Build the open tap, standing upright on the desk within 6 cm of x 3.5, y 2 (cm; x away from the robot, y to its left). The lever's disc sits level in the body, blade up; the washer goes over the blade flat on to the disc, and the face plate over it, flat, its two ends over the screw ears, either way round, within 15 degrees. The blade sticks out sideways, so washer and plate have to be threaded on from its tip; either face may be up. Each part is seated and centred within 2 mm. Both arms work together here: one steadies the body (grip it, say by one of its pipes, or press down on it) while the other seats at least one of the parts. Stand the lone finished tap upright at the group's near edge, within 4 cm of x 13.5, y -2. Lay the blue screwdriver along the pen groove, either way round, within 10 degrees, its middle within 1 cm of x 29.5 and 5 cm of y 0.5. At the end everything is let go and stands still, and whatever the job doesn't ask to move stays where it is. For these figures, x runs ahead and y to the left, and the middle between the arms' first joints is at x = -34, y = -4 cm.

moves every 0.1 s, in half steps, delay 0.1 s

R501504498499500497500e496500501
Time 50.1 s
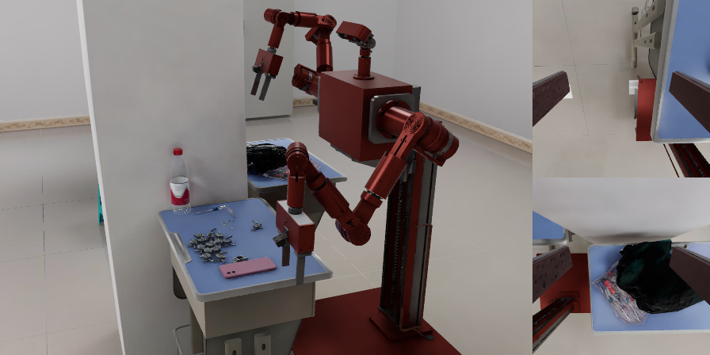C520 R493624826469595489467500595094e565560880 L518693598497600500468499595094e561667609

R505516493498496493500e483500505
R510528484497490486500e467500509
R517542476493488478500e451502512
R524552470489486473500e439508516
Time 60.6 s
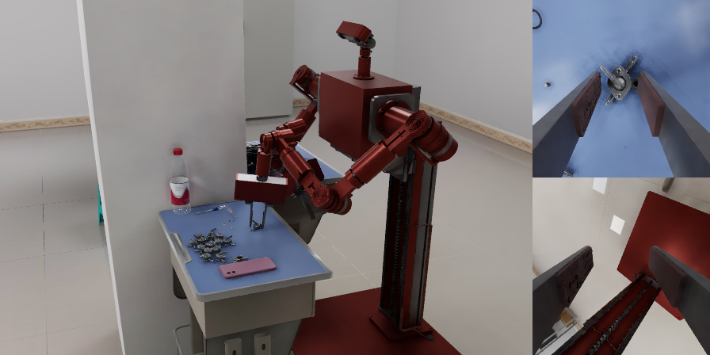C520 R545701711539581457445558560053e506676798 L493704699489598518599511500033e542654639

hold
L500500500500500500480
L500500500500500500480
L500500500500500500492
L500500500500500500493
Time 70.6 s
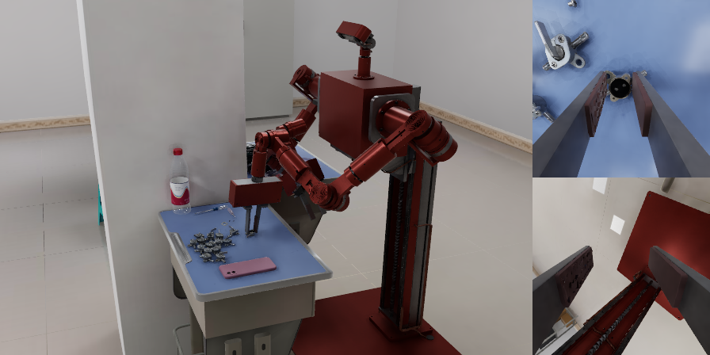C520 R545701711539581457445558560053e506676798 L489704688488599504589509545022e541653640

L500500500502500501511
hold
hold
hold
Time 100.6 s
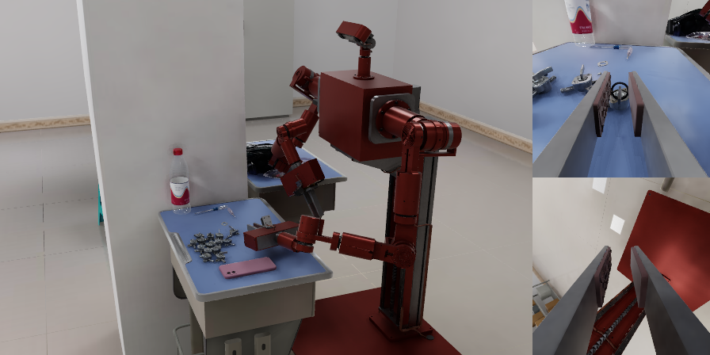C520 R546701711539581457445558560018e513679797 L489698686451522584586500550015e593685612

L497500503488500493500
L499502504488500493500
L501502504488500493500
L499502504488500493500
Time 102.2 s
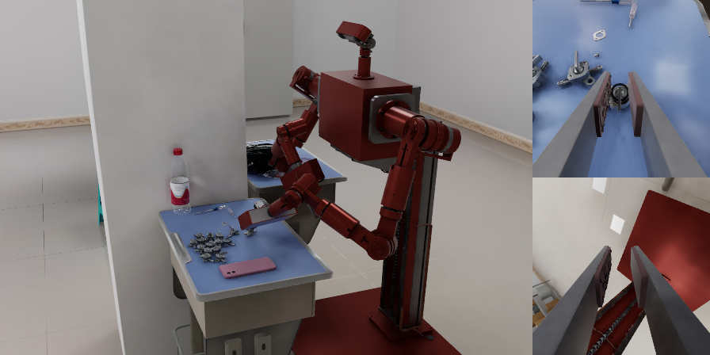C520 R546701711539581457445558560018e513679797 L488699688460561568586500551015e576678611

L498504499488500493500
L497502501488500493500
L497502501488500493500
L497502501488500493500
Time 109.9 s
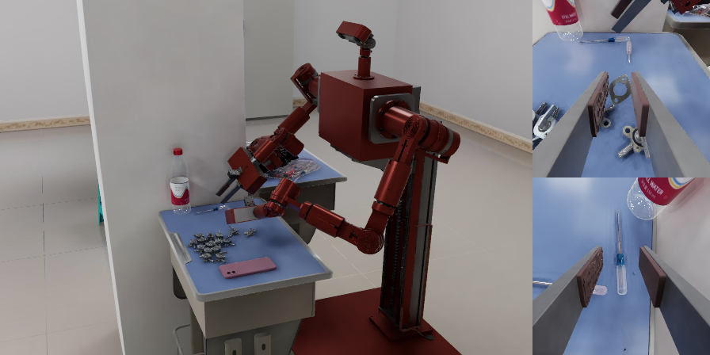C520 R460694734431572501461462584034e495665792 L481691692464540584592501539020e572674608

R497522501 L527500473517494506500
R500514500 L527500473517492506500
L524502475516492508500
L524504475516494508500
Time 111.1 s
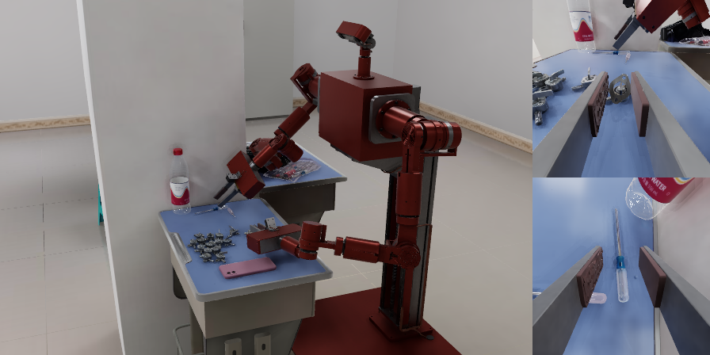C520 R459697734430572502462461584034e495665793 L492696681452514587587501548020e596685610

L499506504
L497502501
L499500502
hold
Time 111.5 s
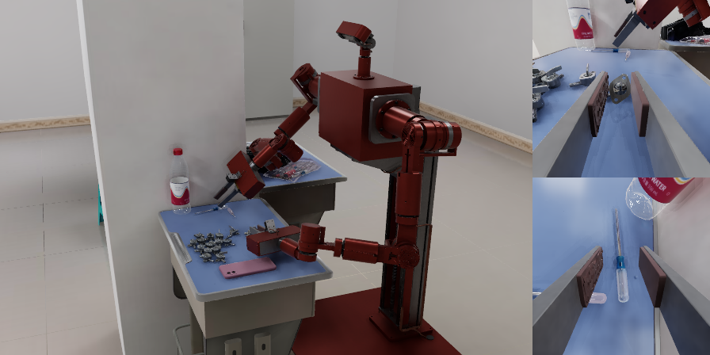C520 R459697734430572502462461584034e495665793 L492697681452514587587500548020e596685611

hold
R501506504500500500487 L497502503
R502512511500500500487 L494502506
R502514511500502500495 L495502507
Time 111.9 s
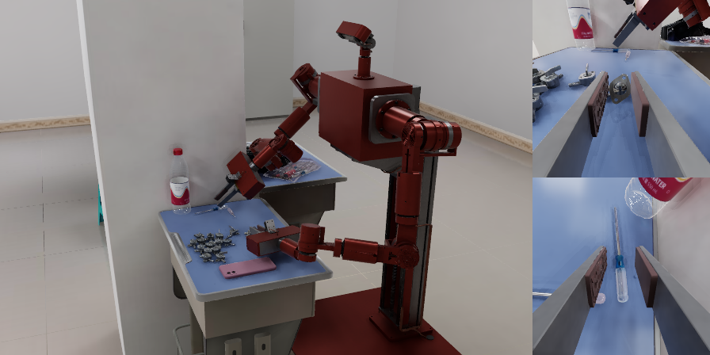C520 R459698736430571502463461584022e495666794 L491697682452514587588500548020e595685611

R501514509 L495502507
R498514506 L498502506
R498512506
R498512506
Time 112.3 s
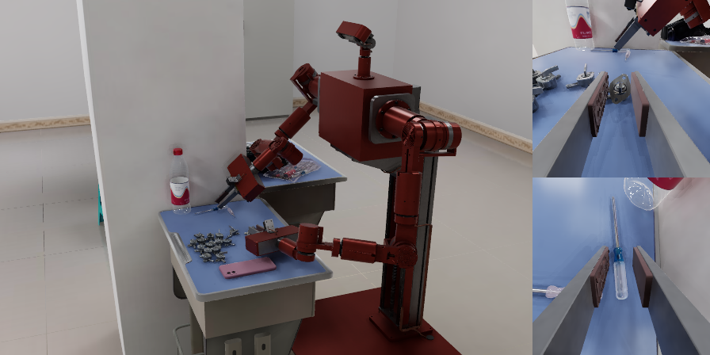C520 R459701737430571503463461584022e496667796 L491698683452514587588500548020e595685612

R499512504
R499506502
hold
hold
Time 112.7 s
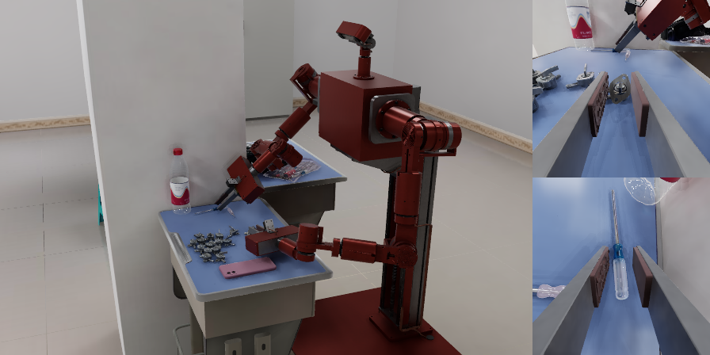C520 R458702737430571502463461584022e496668797 L491698683452514587588500548020e594685612

hold
R497504501 L499500502
R497506501 L496502505
L495502507
L495502509
L495498509
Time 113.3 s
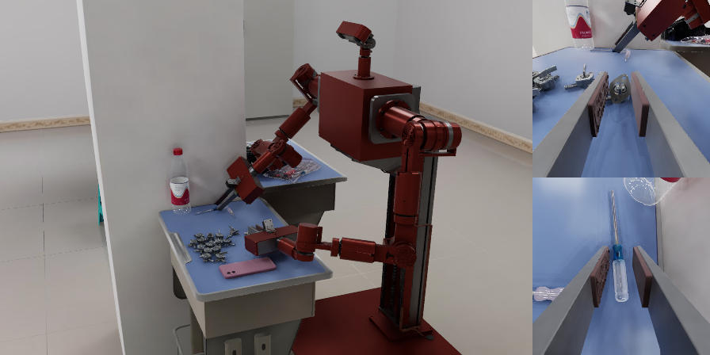C520 R458702737430571502463461584021e496668797 L490698684452514587588500548020e594685613

L495496509498500499500
L495498507495500496500
L498500506491500495500
L498500506487500495500
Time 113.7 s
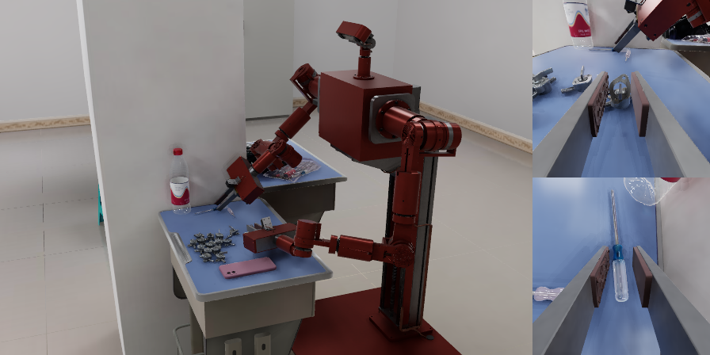C520 R458702737430571502463461584021e496668797 L489698686453518586588499548020e592685612

L497502503485500495500
L497502503488500493500
L499500504488500493500
L499500504486502493500
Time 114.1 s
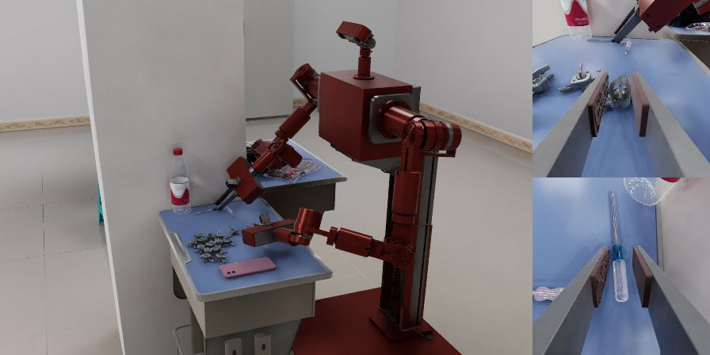C520 R458702737430571502463461584021e496668797 L489698687454529584587500548020e590683610

L499502504486500493500
L499500504485500495500
L498500506485500495500
L497500503486500493500
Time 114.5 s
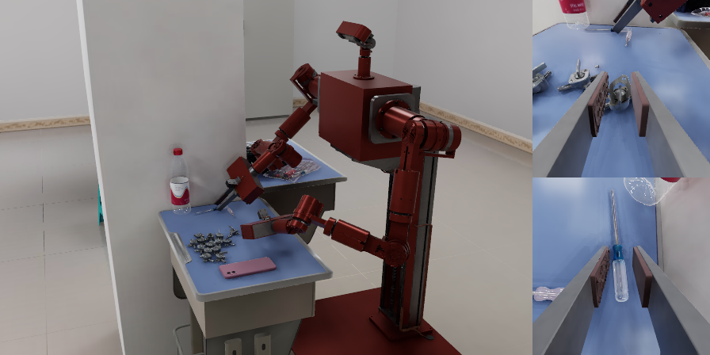C520 R458702737430571502463461584021e496668797 L488698687455540580587500549020e586682608

L499500504488500493500
L497500501488500493500
L499500502486502493500
L497500501485502495500
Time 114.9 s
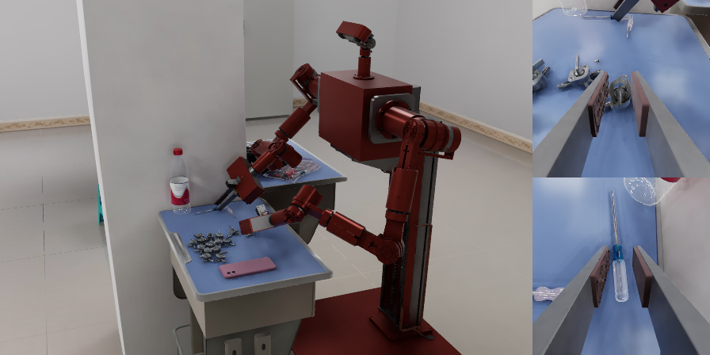C520 R458702737430571502463461584021e496668797 L488699688458550576588500548020e581680608

L497500501487500495500
L499500502488500493500
L499502502486500493500
L497502501486500493500
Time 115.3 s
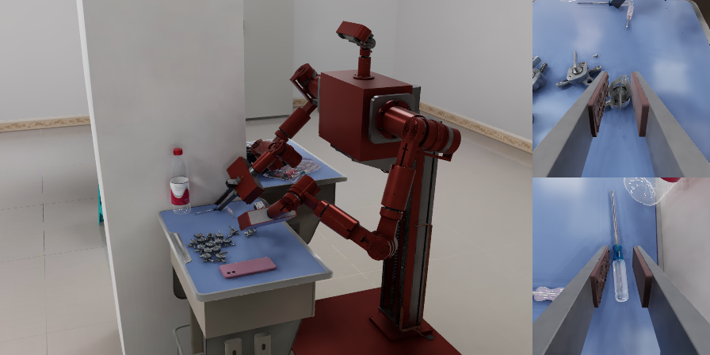C520 R458702737430571502463461584021e496668797 L488699688461560570588500548020e575677609

L498504499486500493500
L498502499488500493500
L498502499488500493500
L499502502486500493500
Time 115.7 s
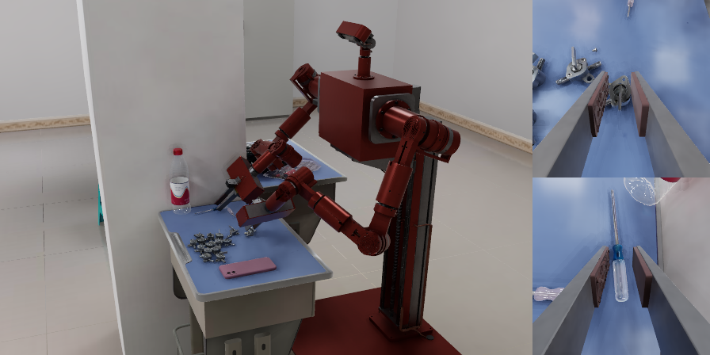C520 R458702737430571502463461584021e496668797 L488700688465568564588500548020e569674610

L499500502486500493500
L497500501489500494500
L497502501491500497500
L499502502494500498500
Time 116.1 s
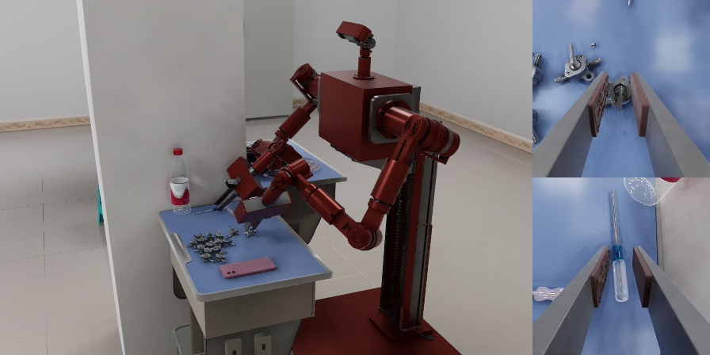C520 R458702737430571502463461584021e496668797 L487700688468575558588501548020e564672612

hold
hold
hold
L502500501496508499500
L506500502493514495500
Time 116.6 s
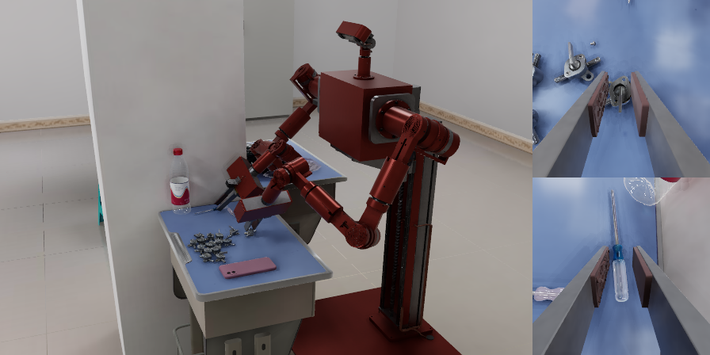C520 R458702737430571502463461584021e496668797 L488701688470577557589501546020e562670613

L504500501493512495500
L500500500494510498500
L500500500498506499500
hold
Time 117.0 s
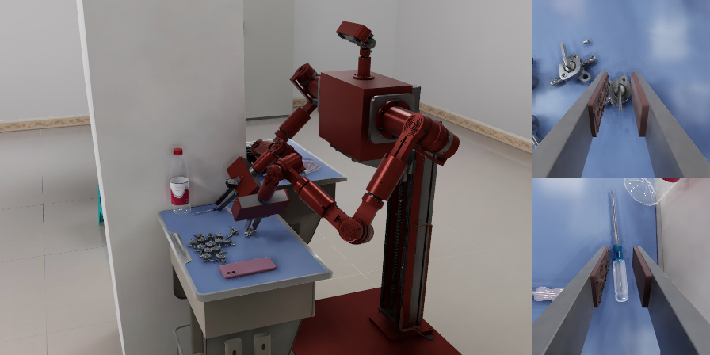C520 R458702737430571502463461584021e496668797 L488700689475579556592501540020e559667613

hold
hold
hold
R500500500500498500485 L500500500500500500514
R500500500500498500485 L500500500500500500510
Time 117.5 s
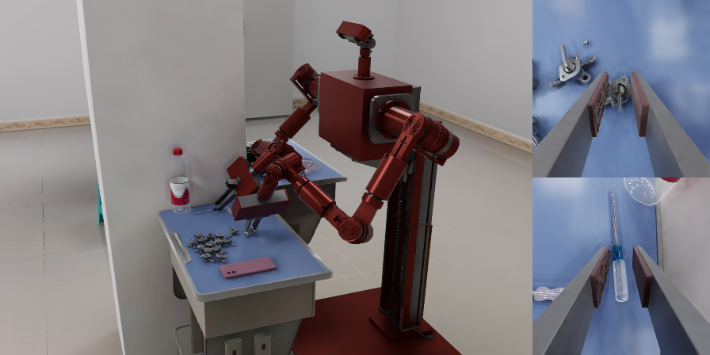C520 R458703738430571502463461584011e496668797 L488700689476579556592500540027e558667613

hold
hold
hold
hold
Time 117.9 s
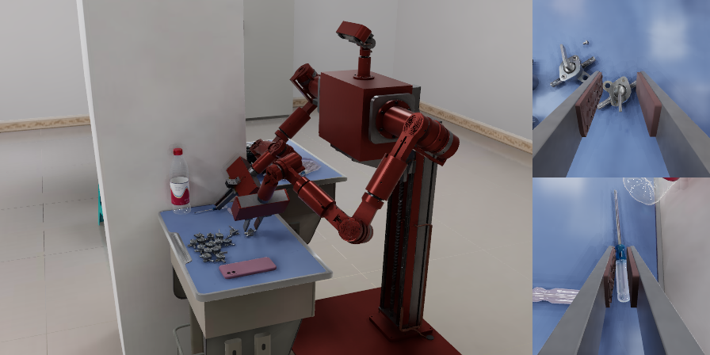C520 R458703738430571502463461584010e496668797 L488700689476579556592500540030e558666612

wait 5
R508482503 L502472494500500500506
R516464504 L503446491500500500506
R532456488484490496500 L495440477496516511500
R546454474470480494500 L489446466495532519500
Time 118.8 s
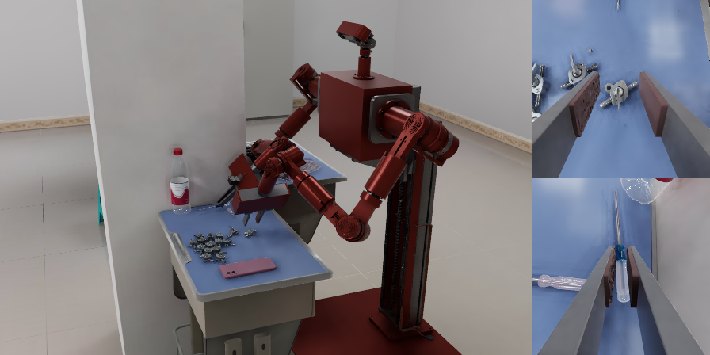C520 R462697737431572497459465584010e496668798 L488692687476579556594504534036e556662610

R549454458465474492500 L476452453494550530500
R548458443463470491500 L469458444490564539500
R535468427467474492500e523522519 L461460454490566541500
R519480418472480494500e526522503 L462468476490566541500
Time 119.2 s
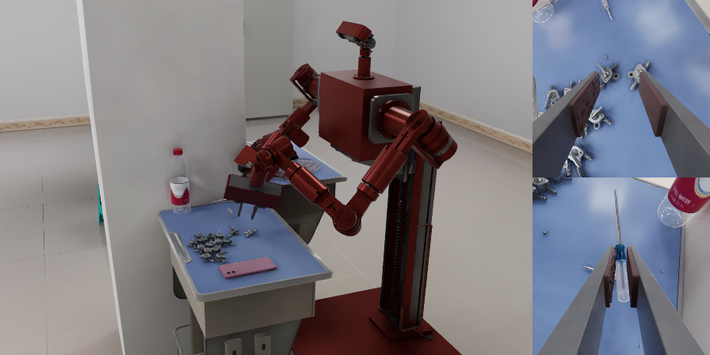C520 R471688725439571464441489580010e497670803 L483683676482578560595531490036e550651604

R514484409473482492500 L451476506490566541500
R509484410475482493500 L442484530490566539500
R508486420476484496500 L448488543492556533500
R507488428481484495500e516510497 L454492545492546527500
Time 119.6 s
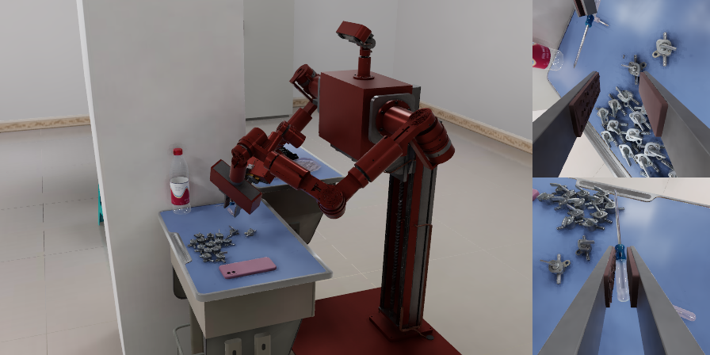C520 R474685706449565444431508572010e500672803 L472680680488578562566552447036e541640609

R506492449486488497500e517510493 L468496535495532519500e468466554
R507494464491494497500 L479494524498520512500
R502498482 L491498514498510506500
R499498496 L497498503
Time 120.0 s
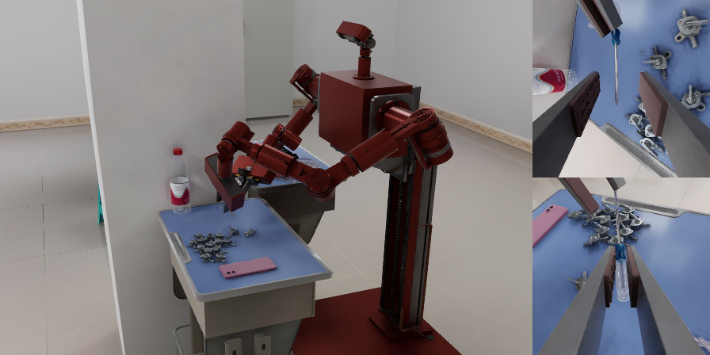C520 R475685698454562437427513567010e501673803 L467680685491579561550557435036e536634617

hold
hold
hold
L500508506500500500481
L498518512500500500481
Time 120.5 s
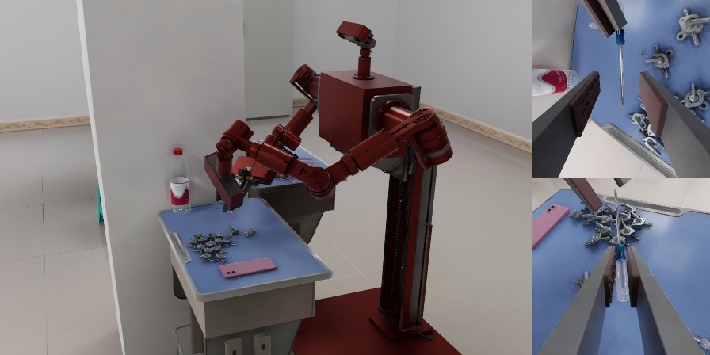C520 R475685698454562437427513567010e501673803 L467680686491579561550557435022e535634619

L498520516500500500492
L498520516
L497516514
L498512510
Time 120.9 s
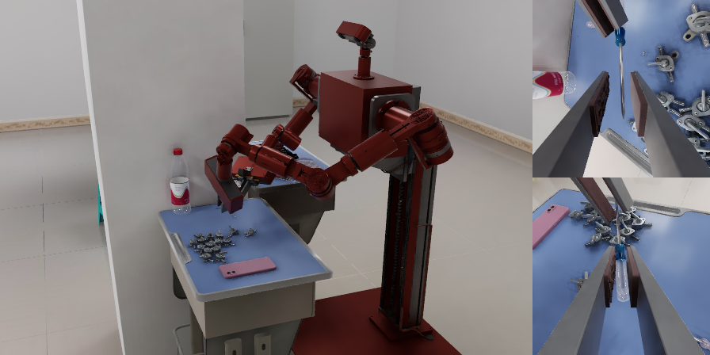C520 R475685698454562437427513567010e501673803 L466684689491579561550556435018e535635620

L501506504
hold
hold
hold
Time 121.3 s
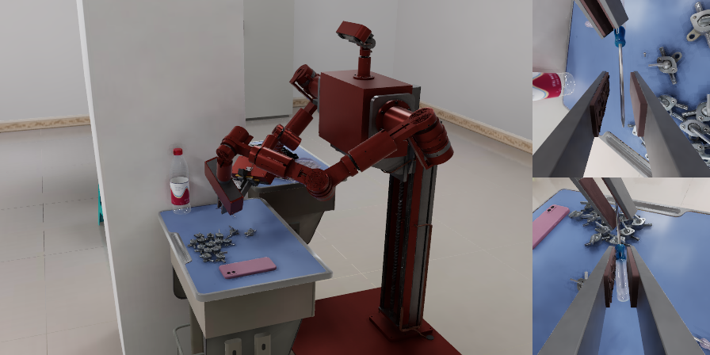C520 R475684698454562437427513567010e501673803 L466685689491579561550556435018e535636621

L500500500500500500482
L500500500500500500482
hold
hold
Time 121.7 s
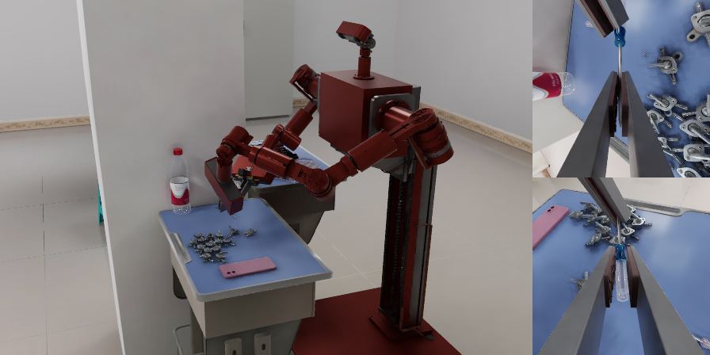C520 R475685698454562437427514567010e501673803 L466685690491579561551556435002e535636621

hold
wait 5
R500500500500500500521
R500500500500500500521
R500500500500500500509
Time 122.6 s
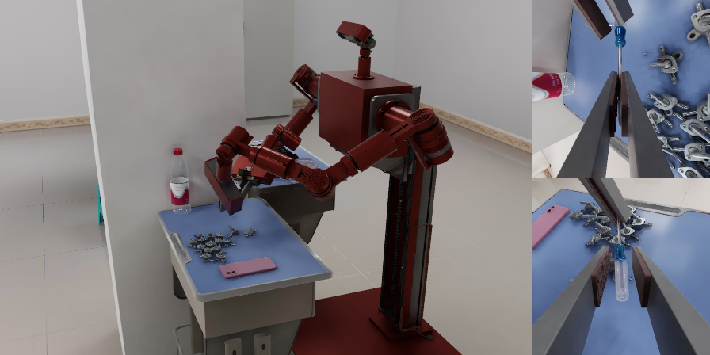C520 R475685698454562437427514567030e501673802 L466685689491579561550557435002e535636621

hold
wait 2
R505482508500506500500
R510464519500510500500
R510466514497508501500
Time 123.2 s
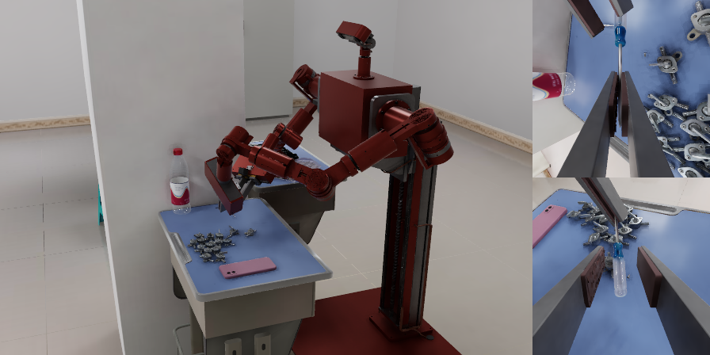C520 R476681700451562439429513570030e502673801 L466685689491579561550557435002e535636621

R505476510497506501500
R502488505e514506486 L481498482501480496499
Re514508490 L462494463503458492499
L456494452503450492499
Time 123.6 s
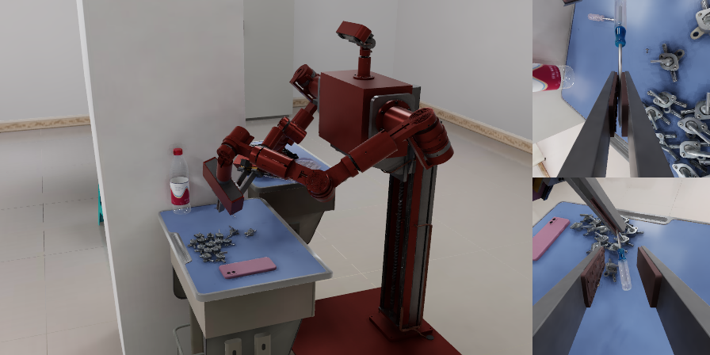C520 R476677701449560439431514571030e502673798 L463684686484579560561555444002e536637619

L455494454503448491499
L455498454503446491499
L455502454503448492499
L453514449503448491499
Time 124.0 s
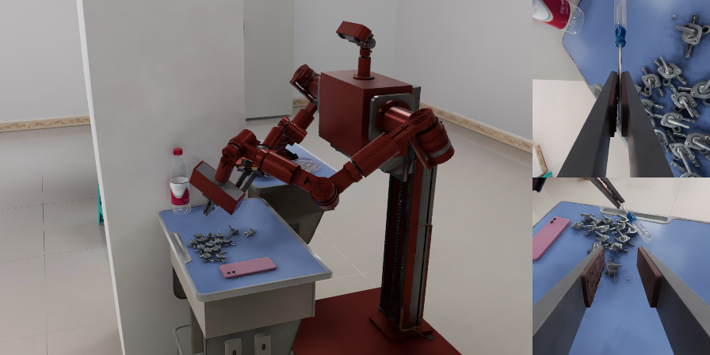C520 R476677701449560439431514571030e503674798 L452683676466579552582551475002e539640615

L449522446503448491499
L446536442503448492499
Re511504493 L446548444503448492499
Re511506493 L455548454501456492499e495498515
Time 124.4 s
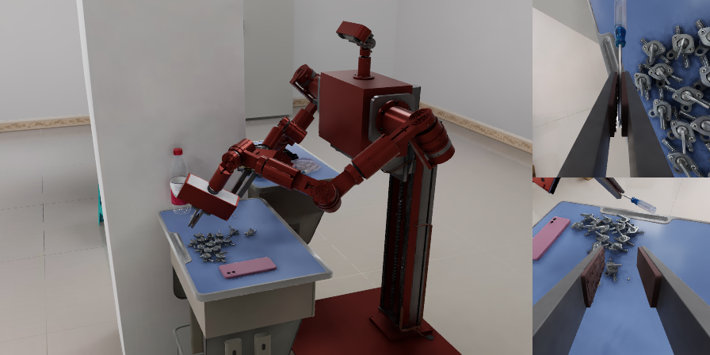C520 R476677701449560439431514571030e503674798 L441691663454580537588546512002e539642616

L465542466503464492499e493494514
L478540477501480496499
L490540492
L496534499
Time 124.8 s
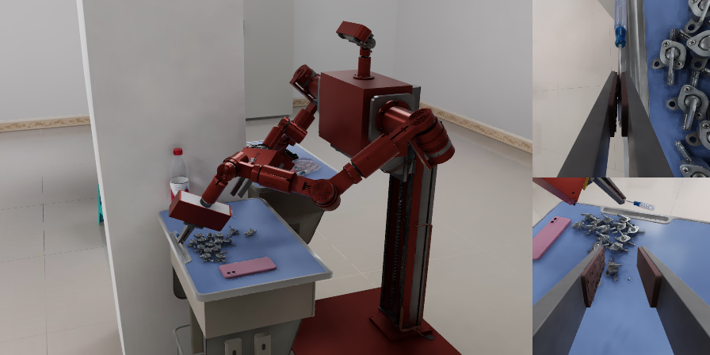C520 R476677701449561439431514571030e504674798 L436700658451582530587542527002e539642618

L498528499
L500520500
L502516501
L500508500
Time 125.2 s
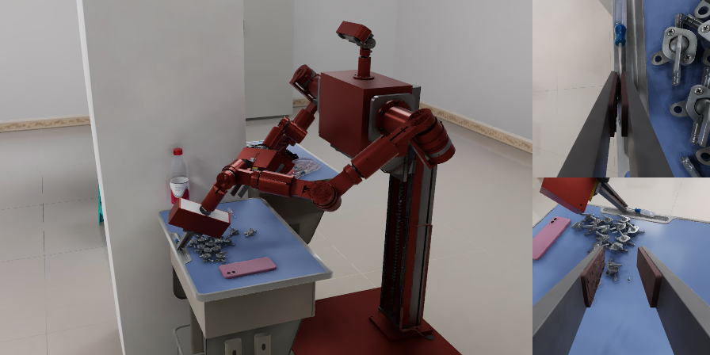C520 R476677701449560439431514571030e504674798 L435704658451582530586542527002e539644619

Le498494493
Le499494491
hold
hold
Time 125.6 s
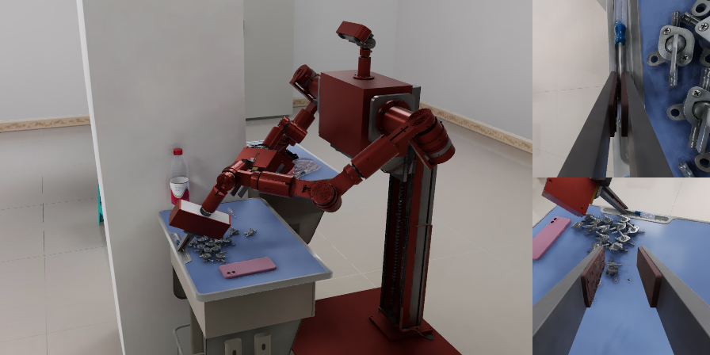C520 R476677701449560439431514571030e505674798 L435705659451581531587543526002e539643619

hold
L500500500500500500514
L500500500500500500512
hold
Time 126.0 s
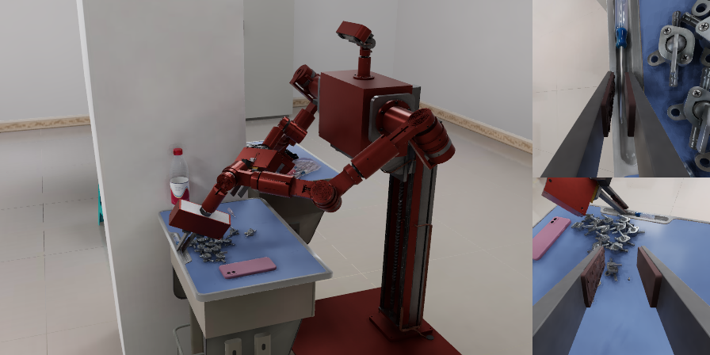C520 R476677701449560439431514571030e505674798 L435704659450581530586543526014e539643619

hold
hold
hold
L503496499
L503494497
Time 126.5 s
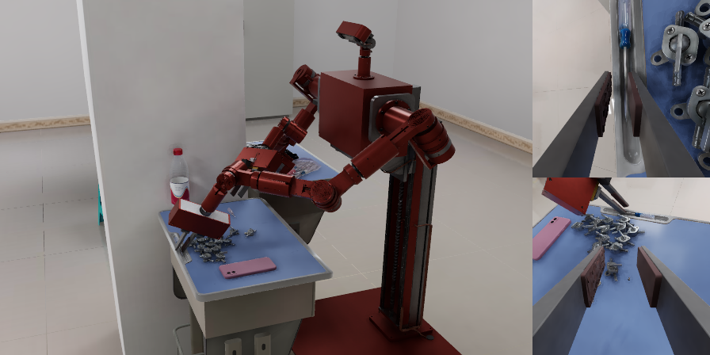C520 R476677701449560439431514571030e505674798 L435704659450581530586543526014e539643618

L509476493
L512456491
L514444490
L515434488
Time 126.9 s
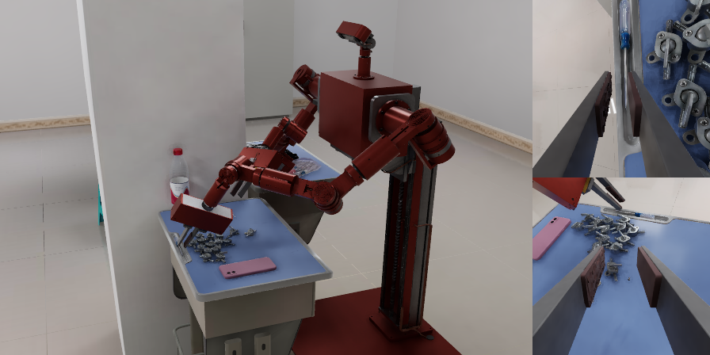C520 R476677701449560439431514571030e505674798 L438696657451582530587543526014e540642615

L516434486
L515436488
L512456491
L506470494
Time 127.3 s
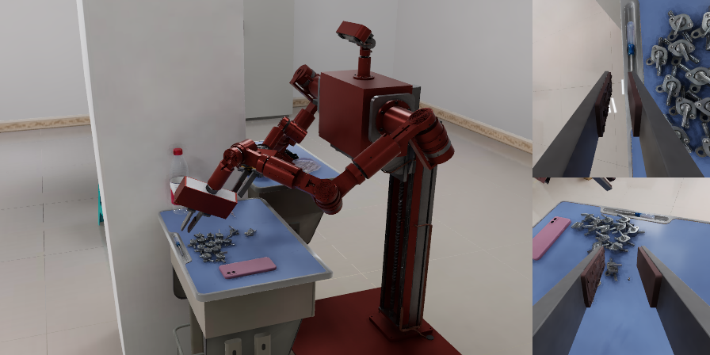C520 R476677701449561439431514571030e505674798 L441683655450581530586543526014e540639610

L503486497
L501496498
hold
hold
